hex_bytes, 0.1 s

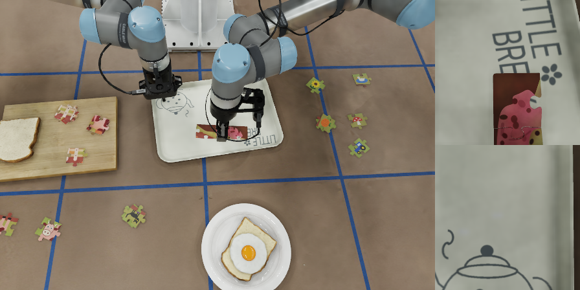R -128 813 529, 0 100 0, -98 0 -18, 0. L 53 802 414, -1 100 0, -3 0 -100, 54. Camera 828, 5 91 41, 100 -5 0

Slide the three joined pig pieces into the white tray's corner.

800800800800800800FFE80580180F800800800607
